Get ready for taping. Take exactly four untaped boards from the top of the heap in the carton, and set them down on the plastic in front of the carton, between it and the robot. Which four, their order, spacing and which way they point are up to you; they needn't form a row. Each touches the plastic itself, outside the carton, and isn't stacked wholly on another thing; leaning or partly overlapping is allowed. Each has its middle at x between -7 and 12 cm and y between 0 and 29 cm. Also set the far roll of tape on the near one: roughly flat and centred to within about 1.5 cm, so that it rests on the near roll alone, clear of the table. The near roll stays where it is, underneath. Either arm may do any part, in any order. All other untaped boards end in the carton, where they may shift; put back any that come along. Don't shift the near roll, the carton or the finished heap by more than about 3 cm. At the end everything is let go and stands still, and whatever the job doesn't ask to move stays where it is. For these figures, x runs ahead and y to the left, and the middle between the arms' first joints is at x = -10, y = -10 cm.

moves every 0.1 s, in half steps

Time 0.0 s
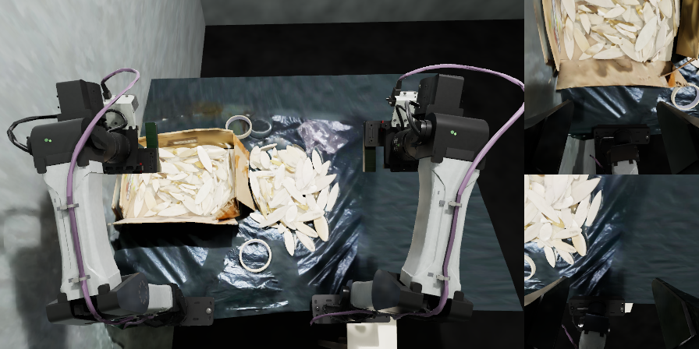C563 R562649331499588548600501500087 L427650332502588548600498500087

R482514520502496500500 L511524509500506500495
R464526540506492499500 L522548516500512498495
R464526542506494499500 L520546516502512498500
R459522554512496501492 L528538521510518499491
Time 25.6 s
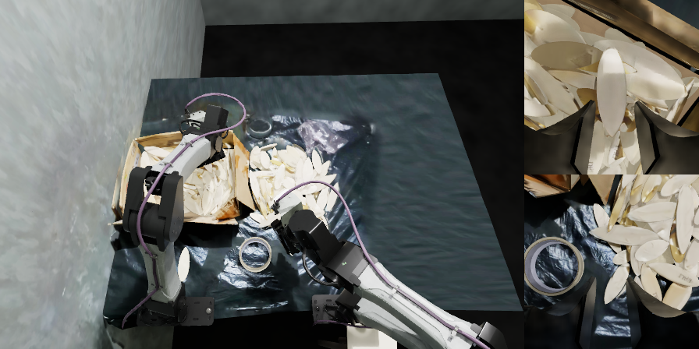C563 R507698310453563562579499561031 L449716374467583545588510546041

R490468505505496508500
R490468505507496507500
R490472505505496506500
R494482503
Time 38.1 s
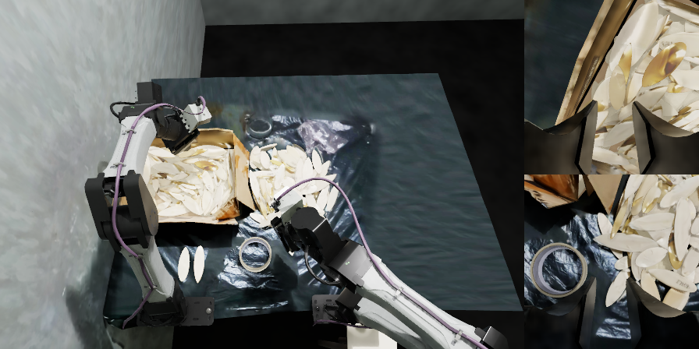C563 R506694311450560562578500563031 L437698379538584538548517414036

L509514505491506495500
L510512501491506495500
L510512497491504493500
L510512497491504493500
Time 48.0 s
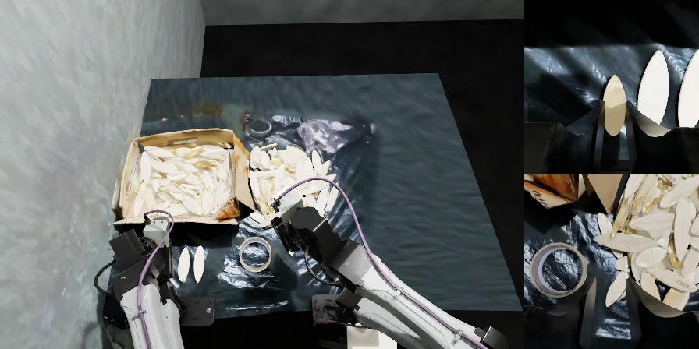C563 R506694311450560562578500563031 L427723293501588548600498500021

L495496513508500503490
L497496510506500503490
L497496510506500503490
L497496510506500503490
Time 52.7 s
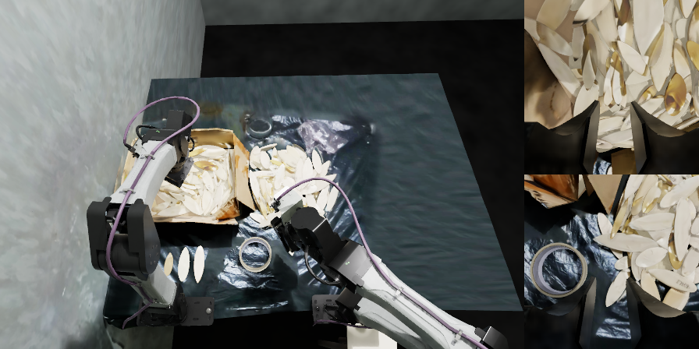C563 R506694311450560562578500563031 L433702350460590519537497593032

L490510505491488507500
L491510507491488507500
L490510505489490507500
L490508501489492507500
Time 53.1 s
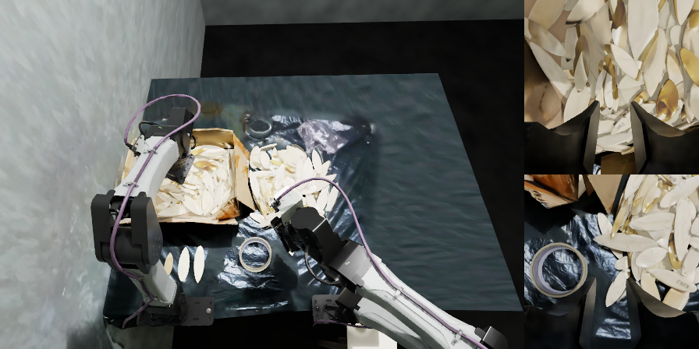C563 R506694311450560562578500563031 L433704353460590517532496595032

L489506495489494507500
L489506489489496507500
L489504487489498507500
L489504489489498507500
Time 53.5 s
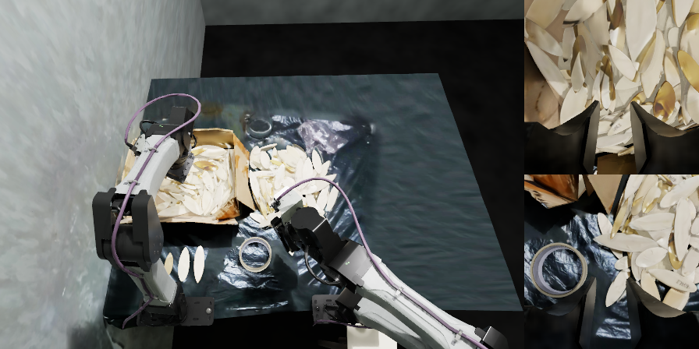C563 R506694311450560562578500563031 L433704354459590517531496595032

L489504489489498507500
L491504489488498505500
L493504489492500503500
L495502492
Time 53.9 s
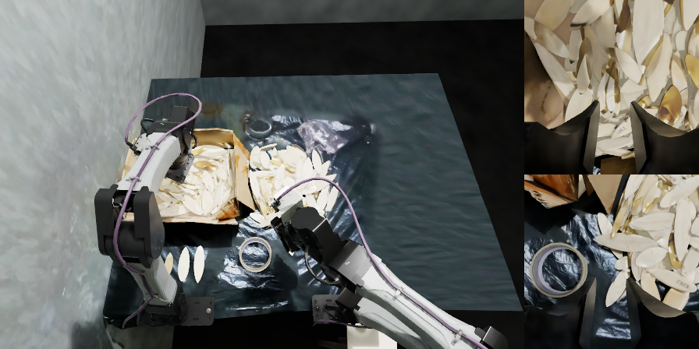C563 R506694311450560562578500563031 L432704353457590513530501595032

L498500496
hold
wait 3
L500514500
L500528500
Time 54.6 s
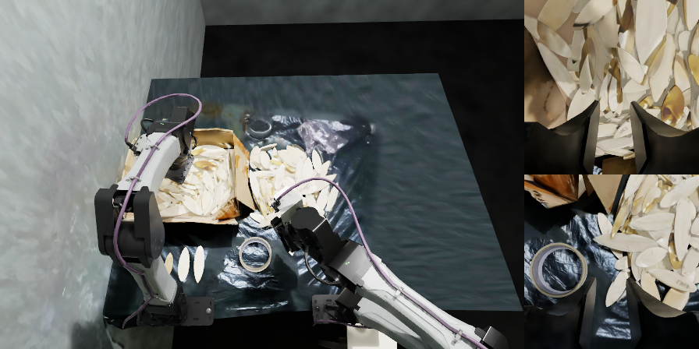C563 R506694311450560562578500563031 L432704352457589512530502595032

L500544498
L500554498500502500500
L500554500
L503540506
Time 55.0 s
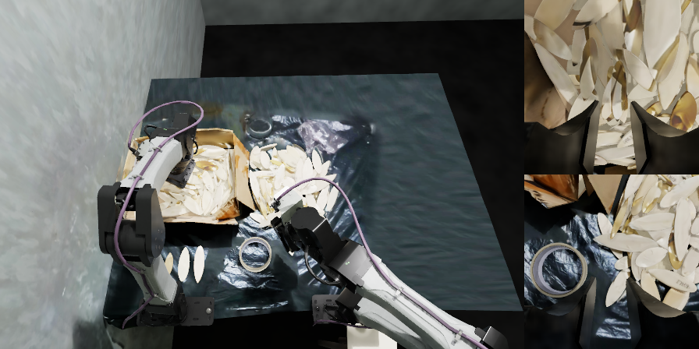C563 R506694311450560562578500563031 L432710351457590511530503595032

L503534508
L503530508
L502534504
L502536500
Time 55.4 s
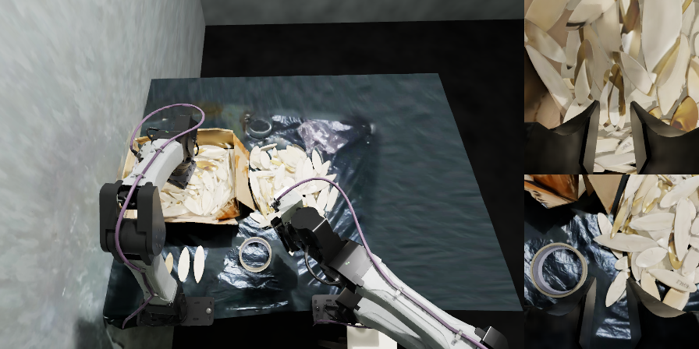C563 R506694311450560562578500563031 L432713352457590512530502595032

L502530500
L502528502
L502526502
L502524500
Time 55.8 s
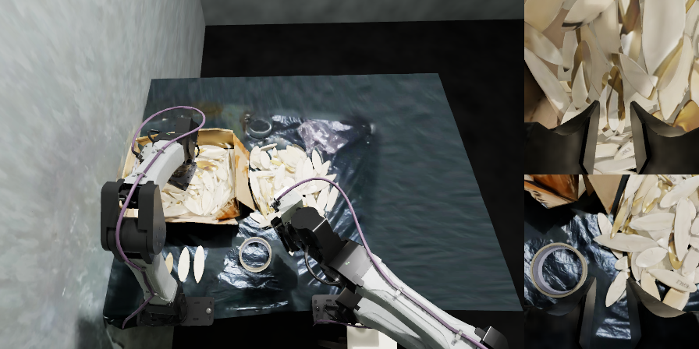C563 R506694311450560562578500563031 L432715352457589512530502595032

L502522498
L502518500
L502518498
L502516498
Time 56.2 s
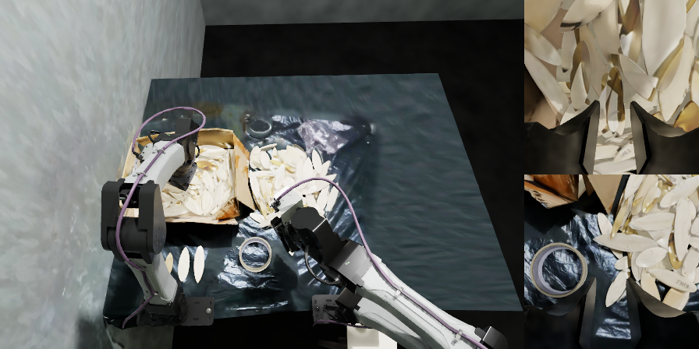C563 R506694311450560562578500563031 L432716352457589512530501595032

L502516498
L502512498
L502508500
L502506500
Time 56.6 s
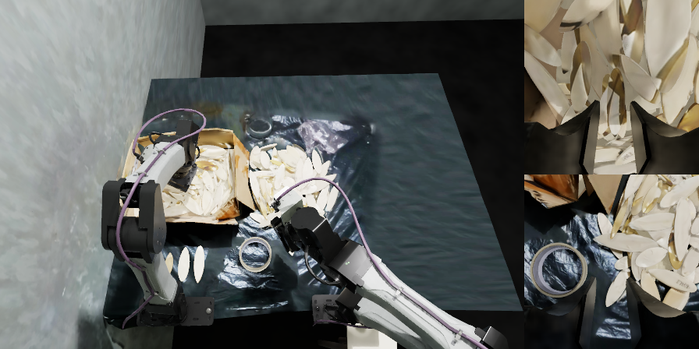C563 R506694311450560562578500563031 L432717352457589512530502595032

L502506496
L502506496
L502506496
L502506496
L502506496
L502506496
L502506496
L502506496
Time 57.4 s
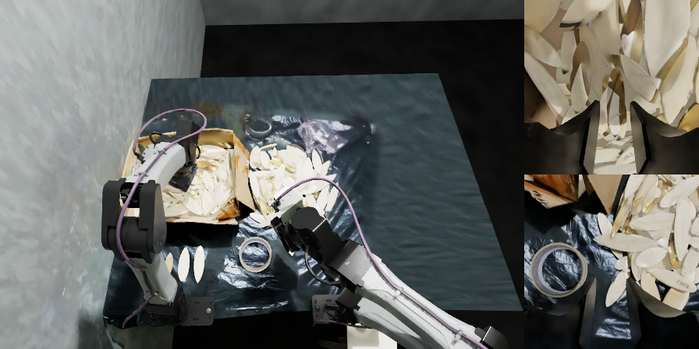C563 R506694311450560562578500563031 L432717352456589512531502595031

L502506496498500498469
L502506496498500498469
L499506490496500498484
L499506490496500498485
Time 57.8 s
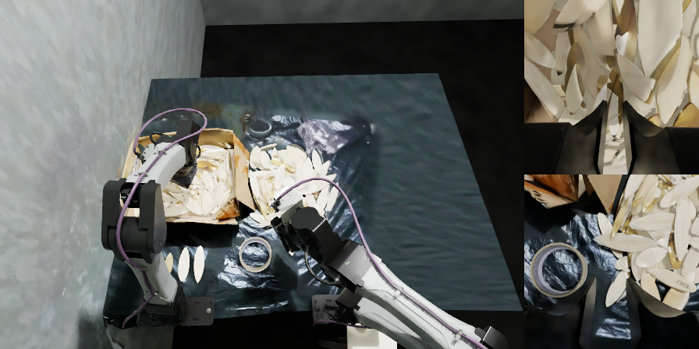C563 R506694311450560562578500563031 L432717353457589514531500595016

L499506490496500498485
L501506490
L501506490
L499506490
L499506490
L499506490
L499506490
L499506490
L501506490
L499506490
L499506490
L499506490
L499506490
L499506490
L499492492
L499478492
L497448484496504498490
L492416477496508498490
L483392447500522498490
L479372424506538497490
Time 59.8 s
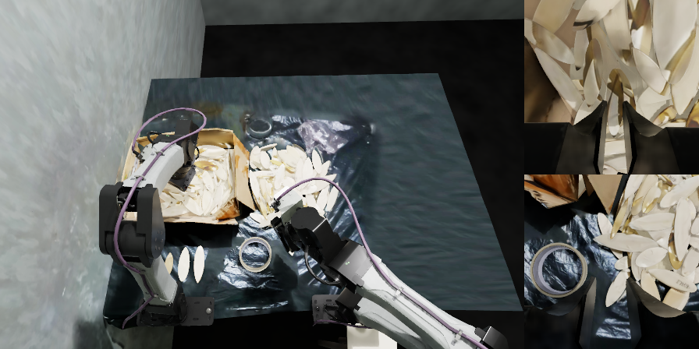C563 R506694311450560562578500563031 L431711347457589513538505592016

L474380412510542497490
L473406408504542498490
L478432418500542498490
L480450417500542498490
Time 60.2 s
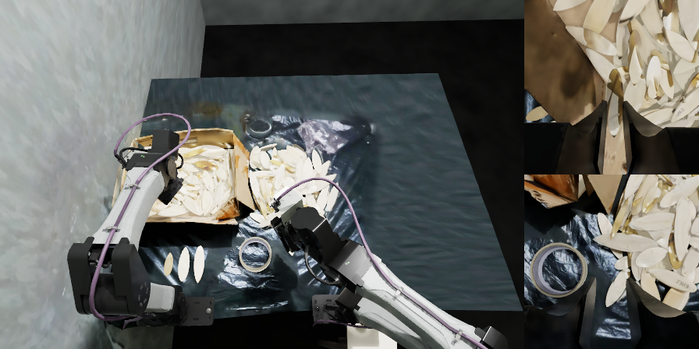C563 R506694311450560562578500563031 L427699333460589522555504584016

L480452415502542496490
L482452417506542495490
L483458421506544495490
L484468419506544495490
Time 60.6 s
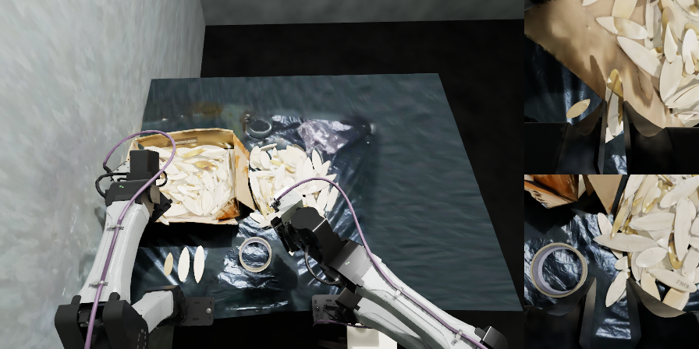C563 R506694311450560562578500563031 L422695319465589529569504572016

L484476417506546495490
L493478444506536497490
L495478446506538497490
L495482442508540497490
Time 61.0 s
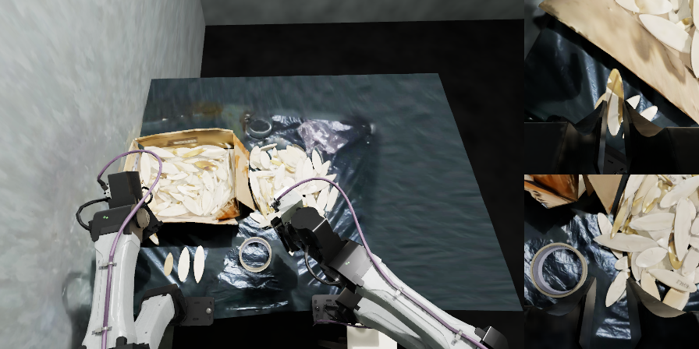C563 R506694311450560562578500563031 L419695308470590532579504561016

L487484425508542495490
L491504428510550497490
L499526444510560497490
L511528467508556497490
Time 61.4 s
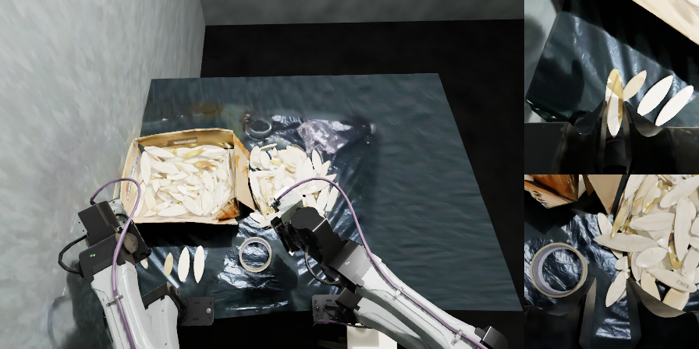C563 R506694311450560562578500563031 L415700294477591535587503549016

L514534495512554497490
L514540517516552501490
L508554523518546502490
L499530530523536506490
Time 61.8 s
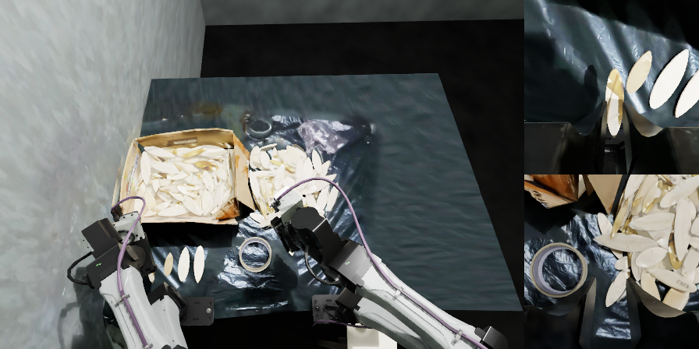C563 R506694311450560562578500563031 L418712289491594534596499529016

L490516539527524508490
L484510544527516510490
L488514539525510508490
L487510537523506508490
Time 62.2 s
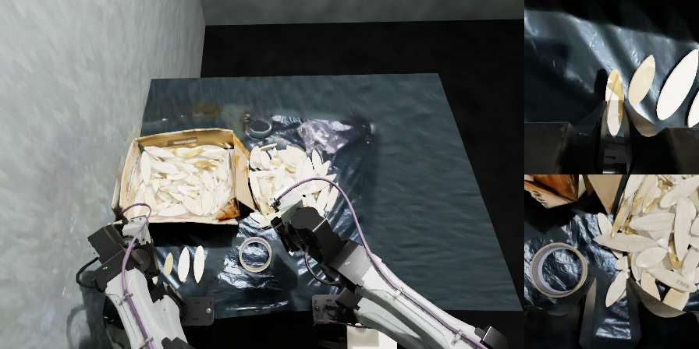C563 R506694311450560562578500563031 L418719289493593537598499522016

L486500540523504508490
L486494540523504508490
L487492537523504506490
L489494535521504506490
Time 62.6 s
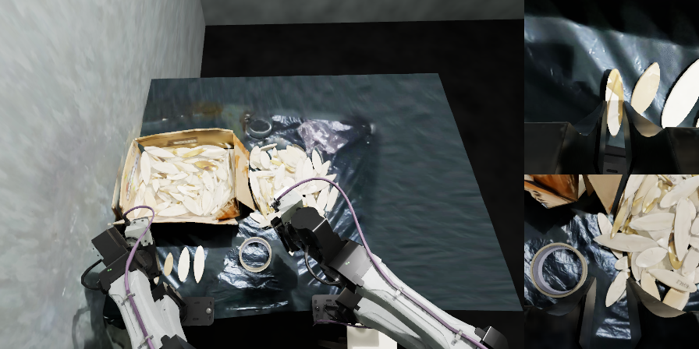C563 R506694311450560562578500563031 L418722290492592539598500521016

L489494533520504504490
L489494533518502504490
L489490533518502504490
L489484533518502504490
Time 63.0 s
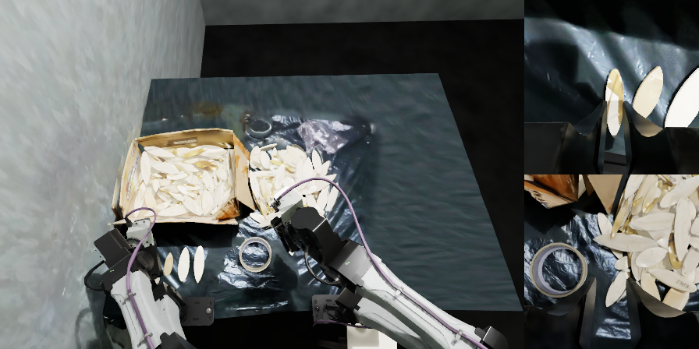C563 R506694311450560562578500563031 L418724291491592539598500521016

L491482533518502504490
L493480529516502502490
L493480529516502502490
L493480529516502502490
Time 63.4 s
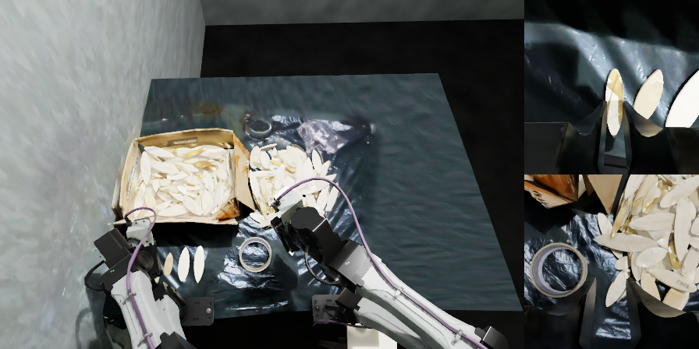C563 R506694311450560562578500563031 L417724291491591541598500521016

L494482527514502503490
L494484521512500501490
L495486514508500501490
L495488509
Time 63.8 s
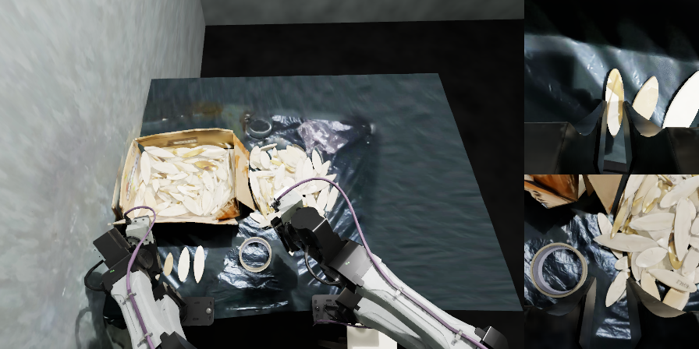C563 R506694311450560562578500563031 L418724293492589544598499520016

L495490507
L494490505
L494492505
L494492503
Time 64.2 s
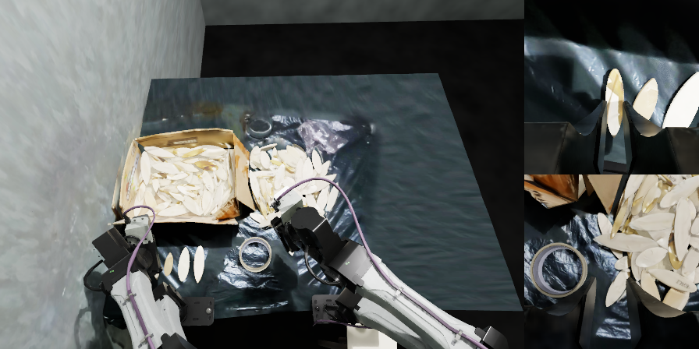C563 R506694311450560562578500563031 L417723294491589546598499520016

L498496500
hold
hold
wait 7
L500502498498500500515
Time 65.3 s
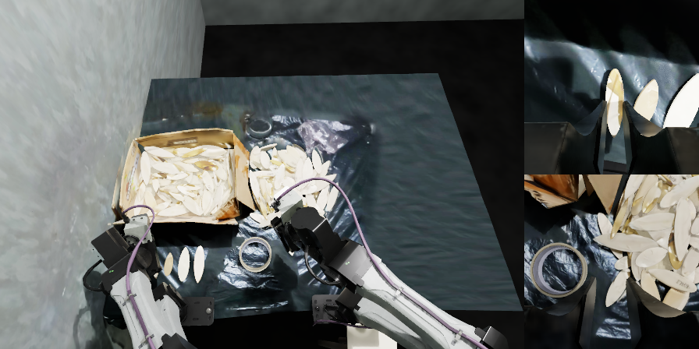C563 R506694311450560562578500563031 L417722294491588546598500520016

L500502498498500500515
L500502498500498500514
hold
hold
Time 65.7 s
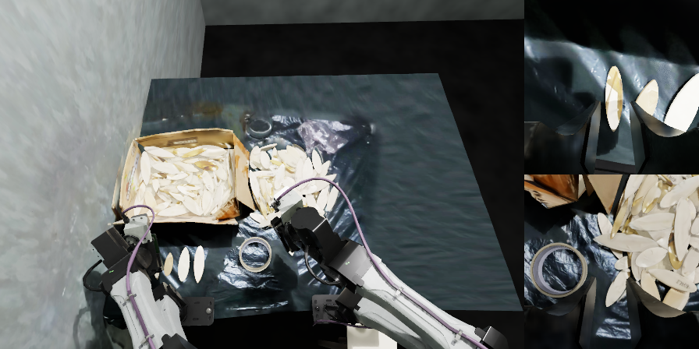C563 R506694311450560562578500563031 L417722295491588546598500520030

hold
L502502498
L502492498
L500480496
L500444500
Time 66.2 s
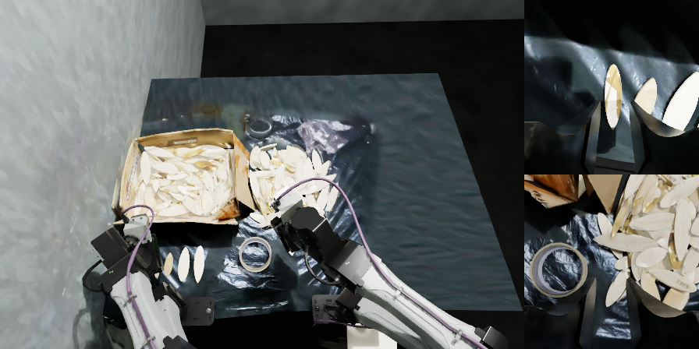C563 R506694311450560562578500563031 L417720294491588546598499521030

L498412504
L501392510
L507394507494502497500
L513402507491502493500
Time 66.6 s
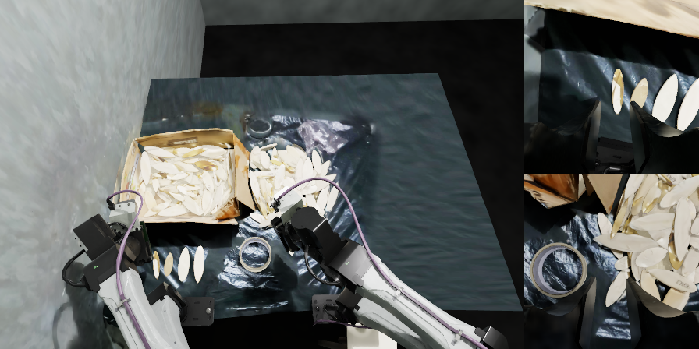C563 R506694311450560562578500563031 L415701299487585551598502520030

L513408509489500493500
L512448501487498493500
L511482493487498493500
L511508485487498493500
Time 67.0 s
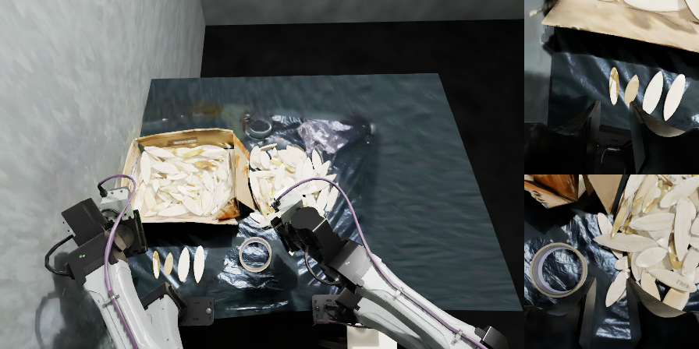C563 R506694311450560562578500563031 L416691300489586549598501520030

L507510487491498495500
L503506494494500499500
L500504498
hold
